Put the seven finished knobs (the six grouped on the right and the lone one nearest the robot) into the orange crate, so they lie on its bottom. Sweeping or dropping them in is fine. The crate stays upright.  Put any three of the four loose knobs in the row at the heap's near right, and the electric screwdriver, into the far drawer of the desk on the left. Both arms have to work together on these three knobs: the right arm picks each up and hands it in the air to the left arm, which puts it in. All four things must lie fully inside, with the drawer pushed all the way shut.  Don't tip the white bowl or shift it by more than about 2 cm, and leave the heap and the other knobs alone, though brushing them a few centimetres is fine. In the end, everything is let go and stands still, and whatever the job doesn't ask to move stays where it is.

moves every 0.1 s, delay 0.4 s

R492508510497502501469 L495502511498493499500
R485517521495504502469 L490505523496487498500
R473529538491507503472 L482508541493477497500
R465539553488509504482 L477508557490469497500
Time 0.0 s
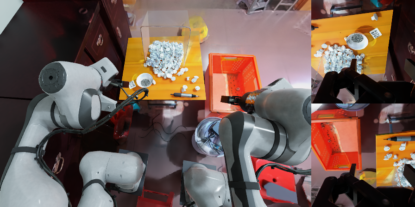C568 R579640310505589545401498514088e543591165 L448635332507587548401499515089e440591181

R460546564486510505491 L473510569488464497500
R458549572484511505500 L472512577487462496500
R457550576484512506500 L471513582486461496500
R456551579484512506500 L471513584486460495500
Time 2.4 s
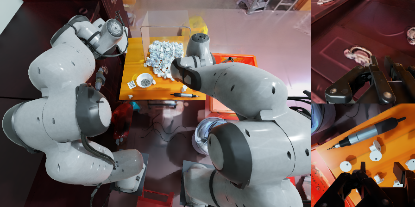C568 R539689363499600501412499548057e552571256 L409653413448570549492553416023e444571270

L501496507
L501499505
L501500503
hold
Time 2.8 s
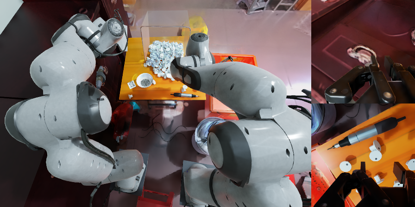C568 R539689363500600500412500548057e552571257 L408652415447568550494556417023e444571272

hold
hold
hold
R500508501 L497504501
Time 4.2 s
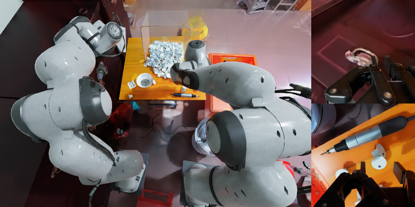C568 R539701363500600497412501548057e553575263 L404658419446567550494557418023e442574277

R499502503503500500500 L495501503
R499502503503500500460 L497500502
R499502503503500500460 L497500501
R499502502503500500460 L497500501
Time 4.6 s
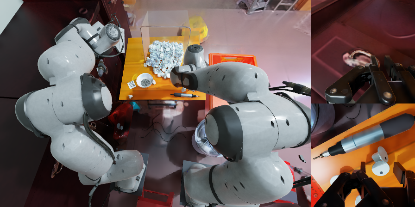C568 R538707363500600497412501548057e554577267 L401660421446568550494556418023e441576280

R500502500502500500460 L497500501
R500502499501500500464 L498500501
R500501498500500500469
R500501498500500500469
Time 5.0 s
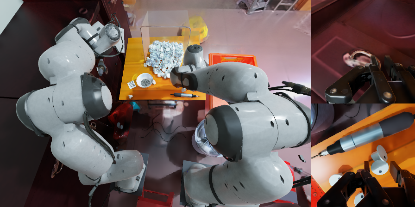C568 R538707364500600499412501548040e553577267 L400661422446567550494557418023e441576281

R500501498500500500469
R500501498
R500501498
R500501498
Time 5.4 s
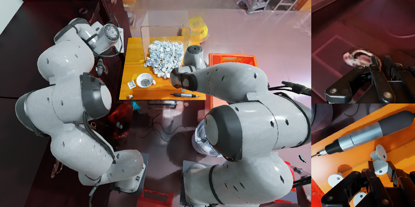C568 R538707365500600500412500548030e553577267 L400661422447567551494557418023e441576281

R500501498
R500501498 L500500499500500501478
R500501498 L500500499500500501478
R500501498 L500500499500500500481
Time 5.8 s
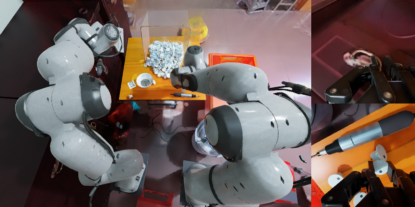C568 R538707365500600500412500548030e553576267 L400661422447567551494557418023e440576281

R500501498 L500501499500500500490
R500501498 L500501498500500500491
R500501498 L500501498500500500491
R500501498 L500501498500500500492
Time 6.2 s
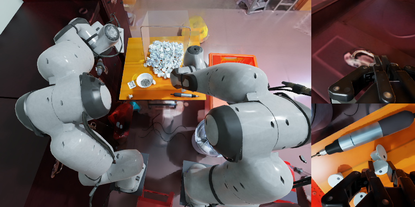C568 R538707365500600500412500548030e553576267 L400660422447567551493557418010e440576281

R500501498
R500501498
R500501498
R500501498
R500501498
R500501498
R500501498
R500501498
R500501498
R500501498
R500501498
R500501498
R500492498 L504501498
R500483498 L509501497
R505468499 L519501497
R509454500 L529501496
R528452503499498500490 L543501494
R544454506498496501490 L557501493
R567470511498494502490 L567501492
R582485516497492503490 L572501491
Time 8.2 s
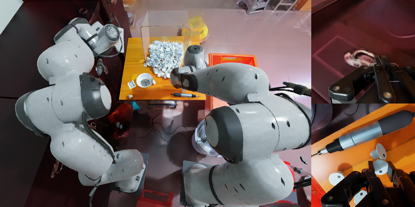C568 R538706365500600501412500548030e553576266 L400660422446567552493558418009e440576281

R590496519497491503490 L573501491
R592502522497490504490 L571501491
R590505526497489504490 L569501492
R589507529497489504490 L567501492
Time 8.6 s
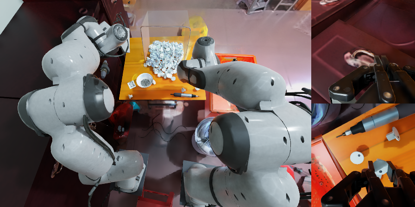C568 R553695367503600503411501546030e555573261 L411660421446567551494557418009e443575280

R589507530497489504490 L566501492
R590507532497489505490 L565501492
R589506532498489505490 L561501492
R589506533498490505490 L557501493
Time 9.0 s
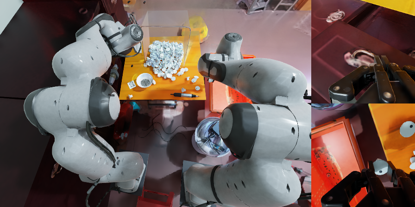C568 R583696371504600502408503539030e563576265 L428660420445566551494558418009e448574279

R578505531499491505490 L549501493
R568505529499491505490 L542501494
R542502524499493505490 L534501495
R521499519499495505490 L528501495
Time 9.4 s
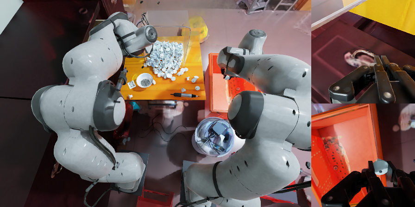C568 R611699376504600501405504532030e572584273 L444660419446566552493558419009e452574278

R505496515500496505517 L521501496
R499492511500497505517 L515501497
R497491508500497505517 L512501497497499499514
R497491507500497505511 L510501497497499499514
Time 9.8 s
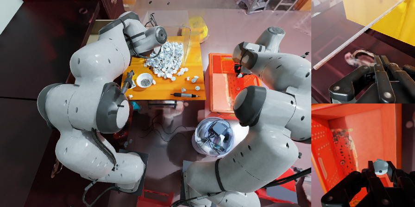C568 R631702381504600500404504526030e580592279 L454660418446566553492559420009e454574278

R498493506500498504500 L510501497497499499514
R500496505500499503500 L505500497498499500505
R501498503 L500500498
R502500501 L496500499
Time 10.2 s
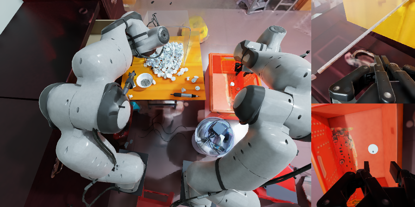C568 R632702383503600500403503525045e582595281 L456660418446566553492559420009e455574279

L495500499
L496500500
L497500500
hold
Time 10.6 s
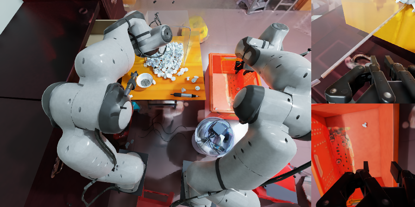C568 R631700385500600500403500523047e582596282 L460661417447567552494558419023e456575279

hold
hold
hold
hold
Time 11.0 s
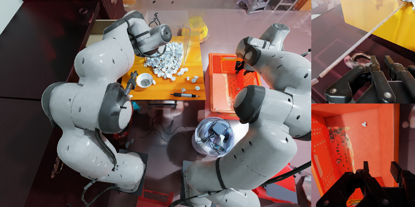C568 R631700385499600500403499524047e583596282 L459661417446567551494557418023e456575279

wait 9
R484497495500499499510 L506497497
R468494491500497499510 L511494495
R444491485500496499507 L518493487496501499500
R427488481501495499500 L522491480493502497500
R416486477502494498500 L522493468486503494500
R411485473502494498500 L521496458480505492500
R411485470502494498500 L517501449473507489530
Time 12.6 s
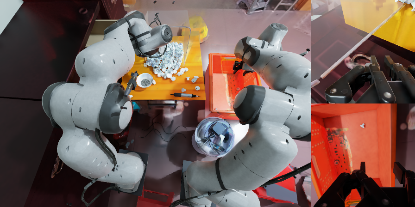C568 R629700384499600499403499523057e582595281 L460661417447567552493557418023e456575279

R412485469502495497500 L513506442469509488530
R414485469502495497500 L508510440467509487527
R415486470503495497500 L505513440467510487518
R416486472503494498500 L503513447471509488510
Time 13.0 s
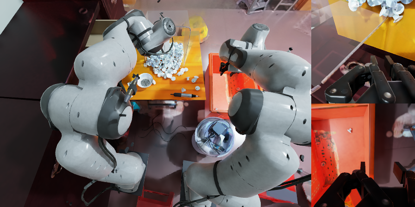C568 R602696379498600498401498514057e572584274 L469661410455578543494546411024e457573276

R416487473503494498500 L502512454475508489500
R418488475503495498500 L501506469484506493500
R419489477504495499500 L500501481491503497500
R432496482504496499500 L500498489495502499500
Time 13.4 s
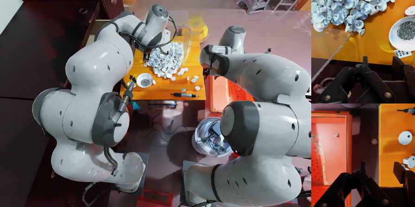C568 R574691370498600497400498507057e562576264 L473664395471594518491516402052e456571272

R444503486504497500500 L500497492497501500500
R465511492503499500500 L499496493
R481517498 L498496494
R492515502503502500500 L498496495
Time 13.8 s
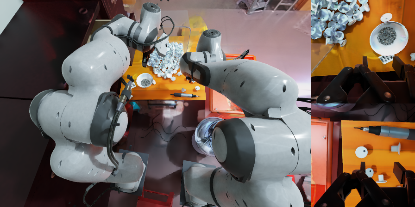C568 R548688362500600497400500499057e554571256 L474667387479598505486502401053e455571271

R497510505503502500500 L498496497
R497507507503502500500 L499498498
R497505509503501500500
R497504509
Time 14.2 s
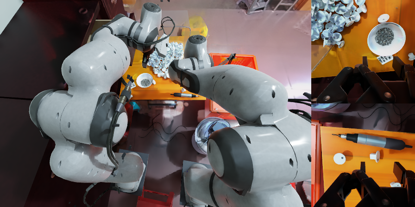C568 R537689357500600497400500496057e551570253 L474667385479598504485500401053e455571271

R497504509
R498504507
R498504505
R500503503
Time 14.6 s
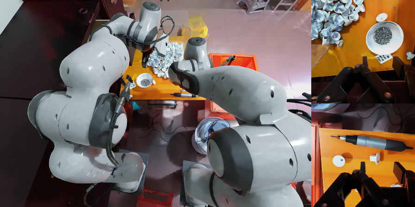C568 R537690357500600498400500497057e551570254 L474666385479598503485500401053e454571271

R501501502
R502500501
R502499501
R501499501
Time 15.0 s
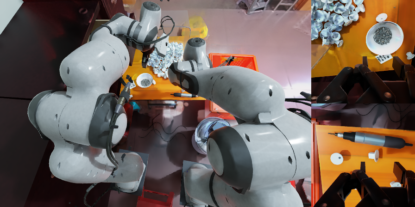C568 R536691359500600500400499498057e551570254 L474666385479598503485500401053e455571271

hold
hold
hold
hold
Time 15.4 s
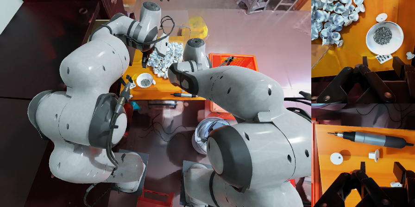C568 R536692359500600500400500497057e551571255 L474666385479598503485500401053e455571271

R500505501
R500512500
R500523500
R500532500
R500538499
R500540498
R500535498
R500530498
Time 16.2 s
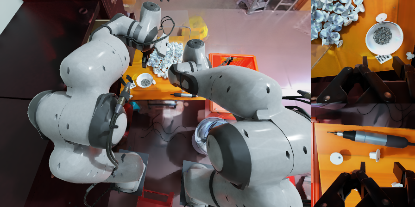C568 R536693359500600500400500497057e552571256 L474666385479598503485500401053e455571271

R500519498
R500510498
R500504497
R501501497
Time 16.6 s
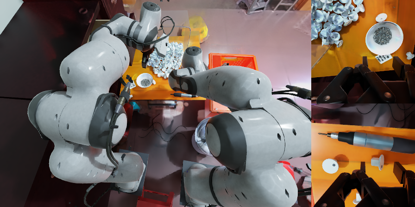C568 R536705360500600500400500497057e552574262 L474666385479598503485500401053e455571271

R501500497500500500460
R501500497500500500460
R501499498500500500460
R501499498500500500460
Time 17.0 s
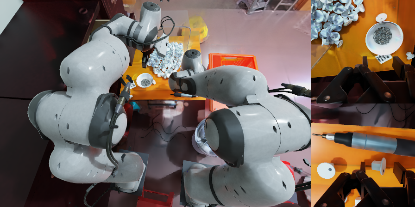C568 R536709360500600500400500497057e553575265 L474666385479598503485500401053e455571271

R501498499500500500464
R500498499500500500472
R500498499500500500472
R500498499500500500472
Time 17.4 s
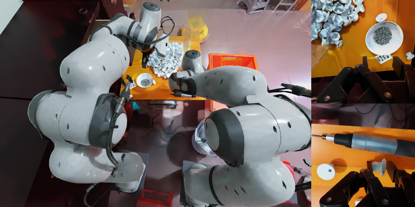C568 R536709359500600500400500497035e553575265 L474666385479598503485500401053e455571271

R500498499
hold
hold
hold
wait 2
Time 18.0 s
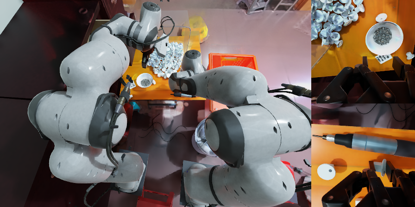C568 R536709359500600500400500497027e553575265 L474666385479598503485500401053e455571271

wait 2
R500493500
R500485500
R503471499
R506460498
R521458497 L515503492500499499500
R535460497 L529507483500499498500
R558474498 L550512470499499497500
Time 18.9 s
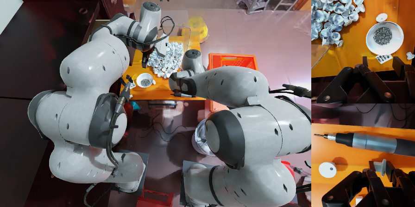C568 R536707360500600501400500497027e553574263 L474666385479598503485500401053e455571271

R574488498498499502490 L564515459499498496500
R584500499497498502490 L573516451499498495500
R587506498497498502490 L575516447500498495500
R586508499497498503490 L574515446500498495500
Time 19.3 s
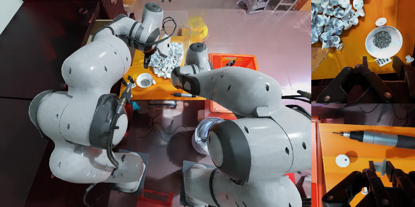C568 R542696360502600502400502499027e553571257 L479668383480598503486500401053e455571270

R585510502497497503490 L572514446500497495500
R585511506498497503490 L570515447500497496500
R585512508498497503490 L569515449500497496500
R586513510498497503490 L558519457500498496500
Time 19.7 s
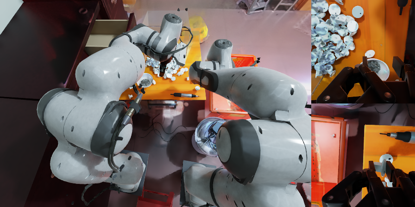C568 R569694359503600502400503500027e557571255 L502674371485599501487499401053e459571269

R587513510498497503490 L548523465500498496500
R586513511498498504490 L529525478500498497500
R585513511498498504490 L515526488
R574512512498497504490 L505518495
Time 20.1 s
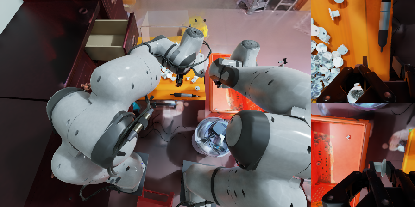C568 R593695358503600502400503500027e563572257 L523678358490599500489499401053e463570267

R564512512498497504490 L501510498
R540511512498497504490 L500503499
R520509512498497504490
R507506511499497503520 L499499499
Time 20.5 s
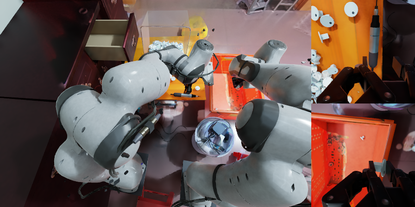C568 R622697358503600501400503500027e572577263 L536686349493600500490500400053e466571267

R501504509499497503520 L498499499
R499503507499498503520 L498499499
R499503506499498503513 L497499500
R499504506499498503505 L497499501
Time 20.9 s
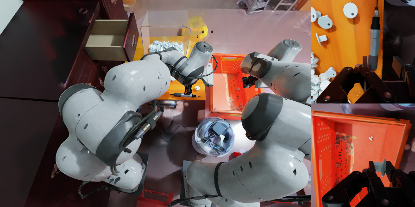C568 R635699359503600501400503500027e578581267 L536688349494600500491499400053e466572269

R500504505 L496499501
R500503503 L497498501
L498498500
hold
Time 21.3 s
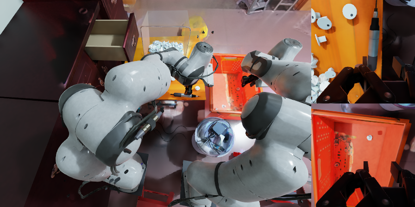C568 R635699360501600500400501499047e578582268 L537688349494600500491499400053e466572269

R500498499
R500498498
R500498498
R500499498
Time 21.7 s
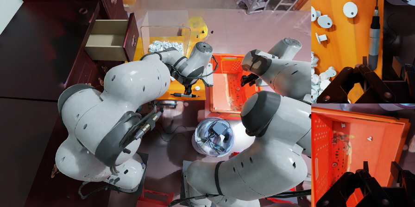C568 R635700362500600499400500497048e579583269 L536688349493600500491500400053e466572269

R500499498
R500499498
R499499498
R499499499
R499499499
R499499499
R499499498
R499499498
R499499498
R499499498
R499499498
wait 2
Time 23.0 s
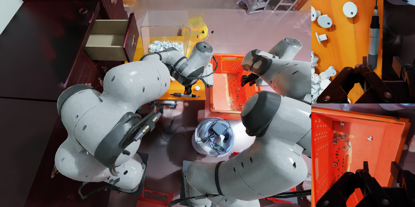C568 R636700362500600500400500497048e579583269 L536687349493600501491500400053e466571268

hold
hold
hold
hold
L500508500
